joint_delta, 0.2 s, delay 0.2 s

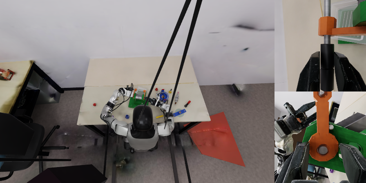R joints -24 -26 -2 7 94 59 19, 306 -31 135, 41 91 9, 32 -5 -95, 37. L joints -51 58 -29 0 2 0 -51, 383 96 159, 56 -60 -57, -65 11 -75, 16. Camera -179 24 1119, 49 2 -87, 1 -100 -1

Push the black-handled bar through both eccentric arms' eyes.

R497506503500500498495463 L492486497487498498505484
